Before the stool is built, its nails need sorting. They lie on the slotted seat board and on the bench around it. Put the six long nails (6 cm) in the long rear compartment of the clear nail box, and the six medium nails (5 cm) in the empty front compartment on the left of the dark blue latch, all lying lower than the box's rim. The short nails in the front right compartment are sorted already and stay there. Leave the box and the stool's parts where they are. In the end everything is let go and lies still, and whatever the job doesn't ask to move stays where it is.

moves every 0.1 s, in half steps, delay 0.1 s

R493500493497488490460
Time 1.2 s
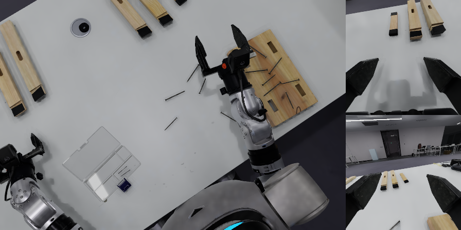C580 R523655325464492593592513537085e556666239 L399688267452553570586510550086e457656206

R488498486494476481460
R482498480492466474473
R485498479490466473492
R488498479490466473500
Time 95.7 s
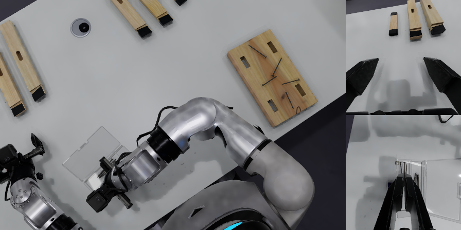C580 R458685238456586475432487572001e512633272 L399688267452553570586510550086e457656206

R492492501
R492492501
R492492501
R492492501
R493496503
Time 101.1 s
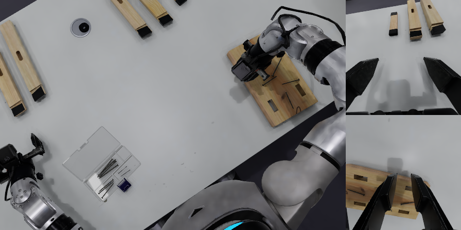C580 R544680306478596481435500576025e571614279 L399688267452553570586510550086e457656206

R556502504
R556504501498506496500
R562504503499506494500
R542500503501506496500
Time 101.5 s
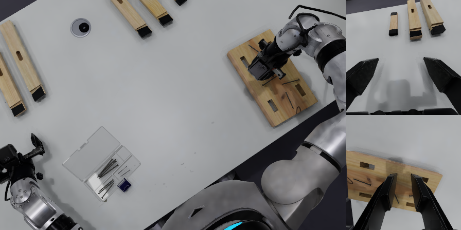C580 R553681307479596481434501575025e573615278 L399688267452553570586510550086e457656206

R537502500500506497500
R537504500500506497500
R540504499500506497500
R533502499500506497500
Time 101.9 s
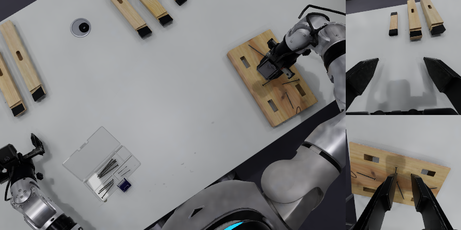C580 R558681307480596481435502576025e573615278 L399688267452553570586510550086e457656206

R531502498500506497500
R530504500498506496500
R531504498498506496500
R530504500500506497500
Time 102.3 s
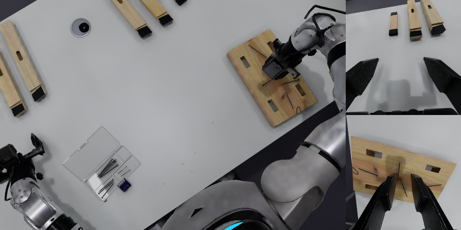C580 R561682308481596481435502576025e573616278 L399688267452553570586510550086e457656206

R527502497
R520500500
R516500499
R516500499500506497500
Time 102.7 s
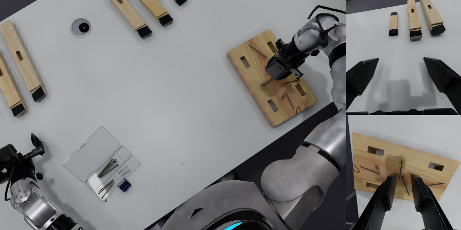C580 R562682308481596481435502576025e573617278 L399688267452553570586510550086e457656206

R514500498
R515500496
R512500497
R508500499
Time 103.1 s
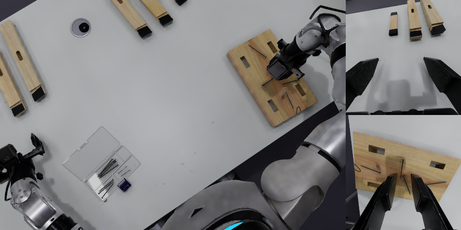C580 R564682307481596481436502577025e573617277 L399688267452553570586510550086e457656206

R504500501
hold
hold
hold
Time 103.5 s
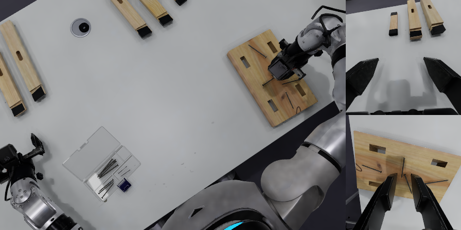C580 R564682307481596482437503577025e574616277 L399688267452553570586510550086e457656206

hold
R497506490500512500494
R493512483498524499494
R493520483498520499491
R495526489498508499494
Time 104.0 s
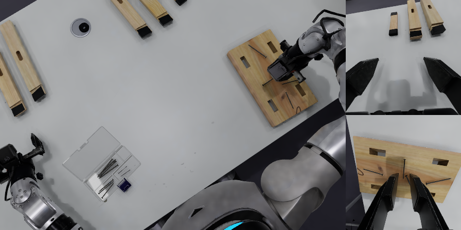C580 R564683306480596483444502583019e575615276 L399688267452553570586510550086e457656206

R500522497
R498518499
R500516500
R500518500
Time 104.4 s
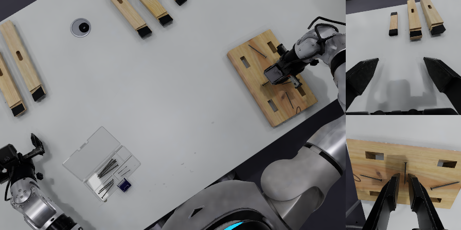C580 R563686305479596483446503584015e575616276 L399688267452553570586510550086e457656206

R502512501500500500495
R502506501500500500495
R501506498498500499493
R500506497498500499494
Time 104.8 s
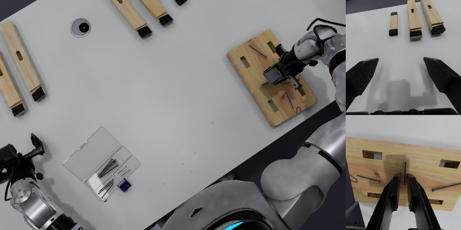C580 R564687305479596484445502584008e575617276 L399688267452553570586510550086e457656206

R498506499498500499495
R496506499
R497506498
R497506498
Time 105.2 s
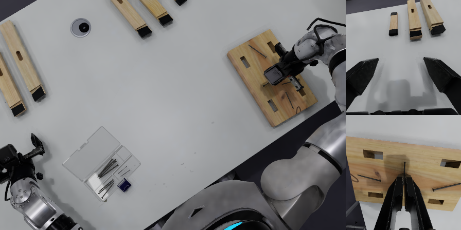C580 R564687305480596483445503584001e575616276 L399688267452553570586510550086e457656206

R497506498
R481466499500500500504
R466426500
R469438495
R485474494
R494498495
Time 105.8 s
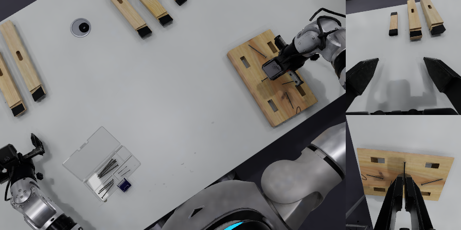C580 R560679306480597484447503585001e576611274 L399688267452553570586510550086e457656206

R496496502
R496496502
R496496502
R498496503
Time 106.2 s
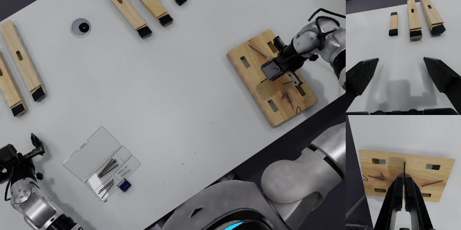C580 R560679305480596483446503584001e576611274 L399688267452553570586510550086e457656206

R499498502
hold
hold
R473496500502498501500
R444494499
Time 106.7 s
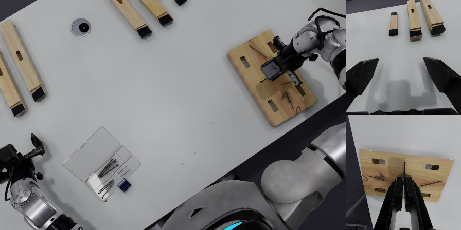C580 R559679305480597483446503584001e576611274 L399688267452553570586510550086e457656206

R425494495500496503500
R421496492
R421498490500496503500
R421496490500496503500
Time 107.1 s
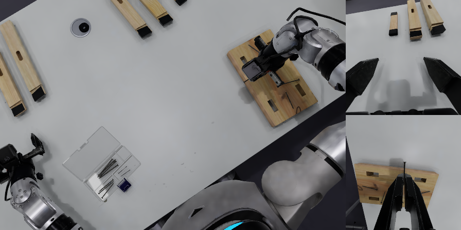C580 R547677305479596484444502583001e575611275 L399688267452553570586510550086e457656206

R421496487502496504500
R419494486
R421494482502496504500
R420494481501496506500
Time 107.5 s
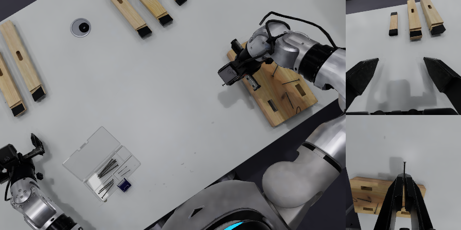C580 R534677303478596484442500582001e571611278 L399688267452553570586510550086e457656206

R419494478501496506500
R420494477501496506500
R421494472
R422494471501498506500
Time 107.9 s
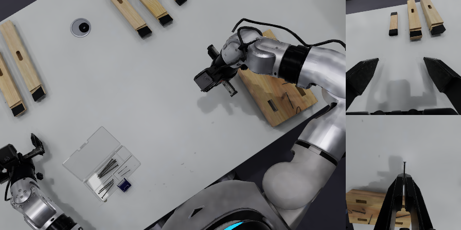C580 R520677299476596484440498580001e566613282 L399688267452553570586510550086e457656206

R424494469501496506500
R425492468501496506500e460520518
R424492465504496505500e455520517
R424490465505496506500
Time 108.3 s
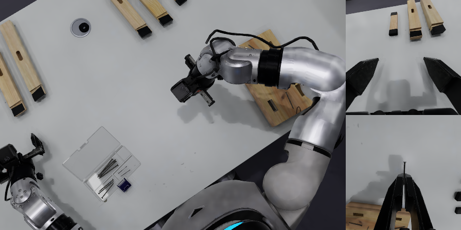C580 R507677293474595483439498579001e558615286 L399688267452553570586510550086e457656206

R428490463505496506500
R431492459503496507500
R433494456503496507500
R432492453504496505500
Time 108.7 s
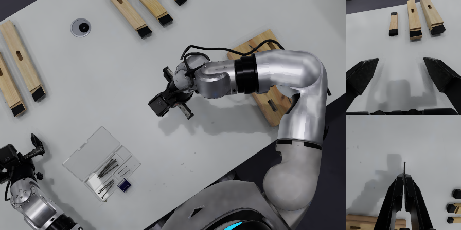C580 R495677286472595484437495578001e549619288 L399688267452553570586510550086e457656206

R435492450504496505500
R438492450504496505500
R440494449503496507500
R442494448503496507500
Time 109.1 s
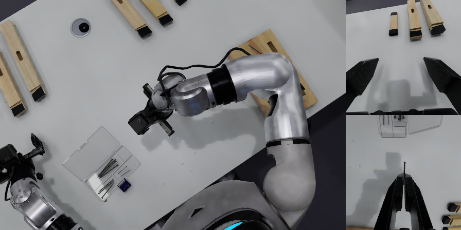C580 R484677277471594484435493576001e538621288 L399688267452553570586510550086e457656206

R443494446503498507500
R444492444504498505500
R447492444505496506500
R447494444505496506500
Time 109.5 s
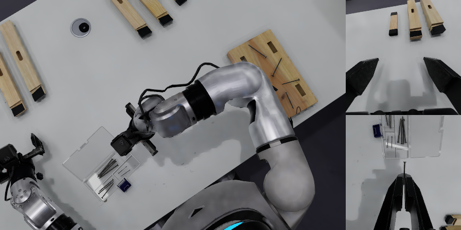C580 R475678266469594483433491574001e528625285 L399688267452553570586510550086e457656206

R451494442503496507500
R452494440503498507500
R453496439503498507500
R454498437503498507500
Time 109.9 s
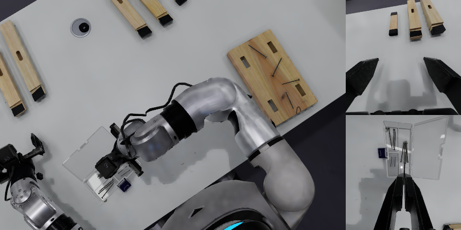C580 R467678255467593484432489572001e518628279 L399688267452553570586510550086e457656206

R471496462504498505500
R475500467
R477504464
R475504457501496506500
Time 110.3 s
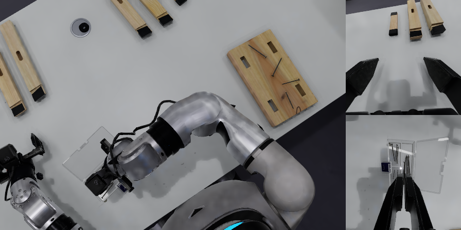C580 R462679247467593484432488572001e512630273 L399688267452553570586510550086e457656206

R480500476503498507500
R486504482504498505500
R487508481
R487510481
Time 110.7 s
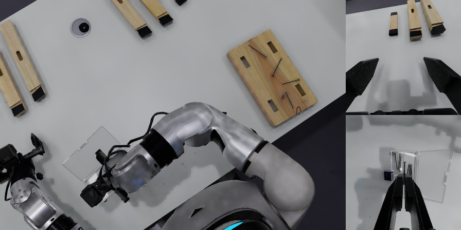C580 R459681243465593485432486572001e509632269 L399688267452553570586510550086e457656206

R490510480502496504500
R490508483502496504500e493496493
R491508481502494504500e493494493
R495508476499494502500
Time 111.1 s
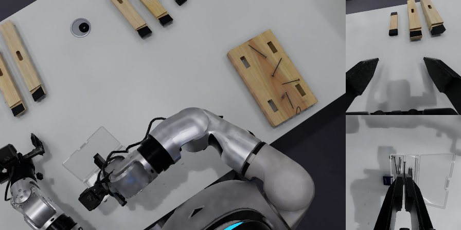C580 R458683241464592486432485572001e508633267 L399688267452553570586510550086e457656206

R494508481
R496502485
R497500488
R498498489
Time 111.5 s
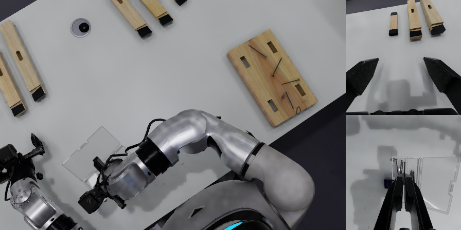C580 R457684240464592485432485572001e507633266 L399688267452553570586510550086e457656206

R498498489
R499496487
R499496487
R500498490
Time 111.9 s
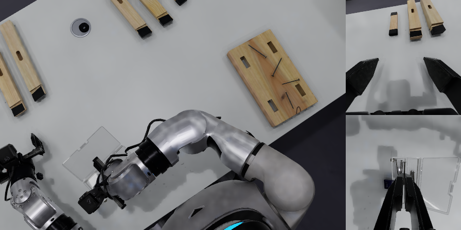C580 R457684239464592485432485571001e507633266 L399688267452553570586510550086e457656206

R500498493
hold
hold
hold
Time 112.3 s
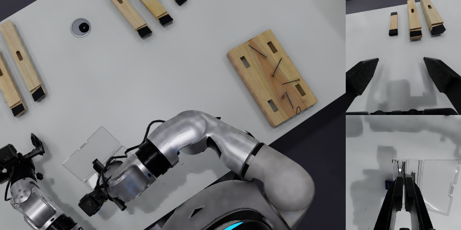C580 R457684238464592484431485570001e507633266 L399688267452553570586510550086e457656206

R499508502
R499518502
R499530502
R498536503
R498528503
R498516503
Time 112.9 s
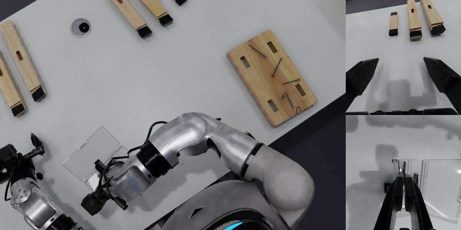C580 R457689238464592484431485570001e507635265 L399688267452553570586510550086e457656206

R499508502502500501514
R499504502500500500508
R503476502
R506448505
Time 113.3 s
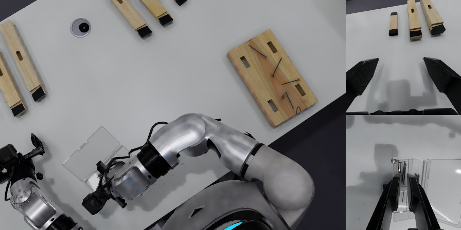C580 R457690239464592485430484570009e508635266 L399688267452553570586510550086e457656206

R517444525498502499500
R526460549498506499500
R534476562497508498518
R535482557495506496518
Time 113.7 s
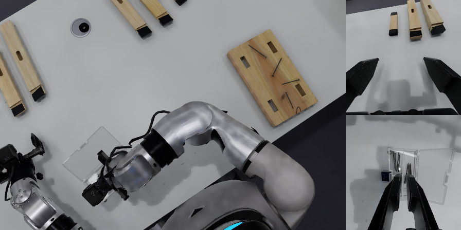C580 R460682246464592487432484572012e510632271 L399688267452553570586510550086e457656206

R538490557495506496510
R538492557494504498500
R540494557496504499500
R543496556497504498500
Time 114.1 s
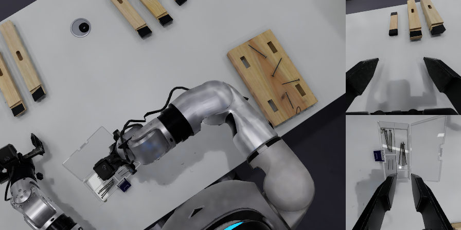C580 R467680258465593487436486576025e519629279 L399688267452553570586510550086e457656206

R544496555497506498500
R542494558497506498500
R545496557497506498500
R545496557498506499500
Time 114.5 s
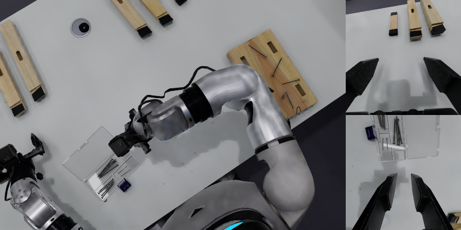C580 R476679269466593487440489579025e529626285 L399688267452553570586510550086e457656206

R549496555498506499500
R552496555498506499500
R553498553498506499500
R554498552497506498500
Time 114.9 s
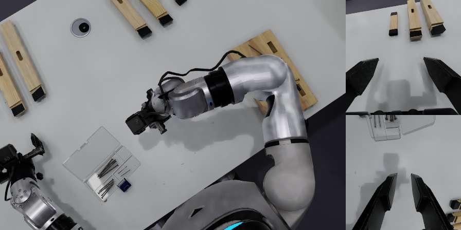C580 R485679280467594488444491582025e540622288 L399688267452553570586510550086e457656206

R555498550497506498500
R558498550498508499500
R561498549500508497500
R565498547500508497500
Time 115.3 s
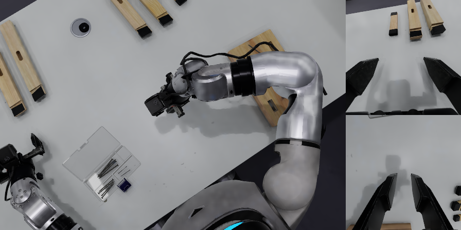C580 R496678288468594488448493585025e551619288 L399688267452553570586510550086e457656206

R565500543500508497500
R567502544500510497500
R569500541498508499500
R572500540500508497500
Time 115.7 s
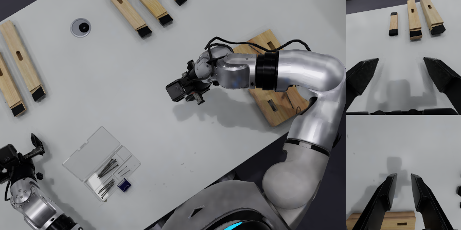C580 R508678295470595489452495588025e560617285 L399688267452553570586510550086e457656206

R575500537500508497500
R574502534500510497500
R579502530500510497500
R579502528498510496500
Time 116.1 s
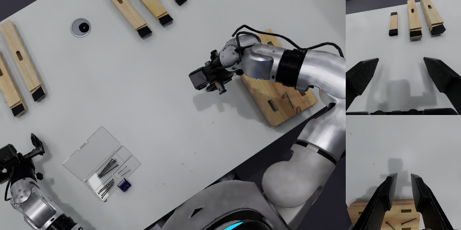C580 R521678301470595490457496590025e568614281 L399688267452553570586510550086e457656206

R581502524498510496500
R582502523500510497500
R585504520500510497500
R584504517500510497500
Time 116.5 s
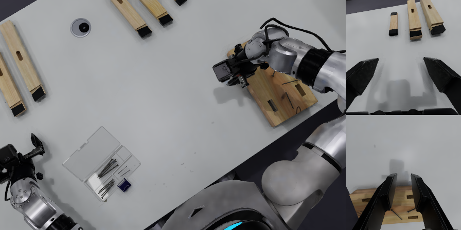C580 R534679304471595490462498592025e573612277 L399688267452553570586510550086e457656206

R585504515500510497500
R589502513499510494500
R589502510499510494500
R590502506498512496500
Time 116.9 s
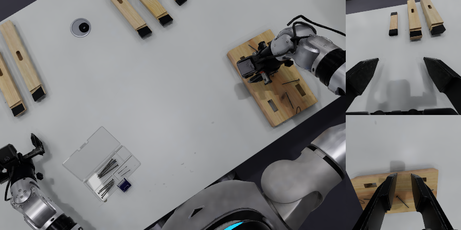C580 R548680306473596490465500594025e576611274 L399688267452553570586510550086e457656206

R592504503500512497500
R592502503500512497500
R565500503501508498500
R560498502501508496500
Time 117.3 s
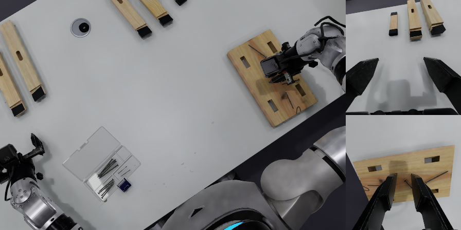C580 R561681306474596490469501595025e578611272 L399688267452553570586510550086e457656206

R563500499501510496500
R567502499499512494500
R549500501501508496500
R543498502501506496500
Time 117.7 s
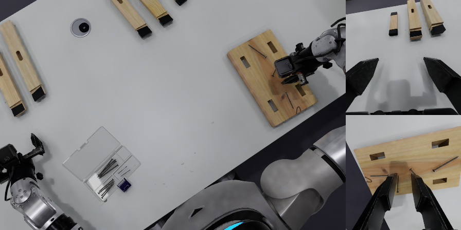C580 R568681306474596490472502596025e578612272 L399688267452553570586510550086e457656206

R544500497501508496500
R545500496501508496500
R540500497501508496500
R537500500501506496500
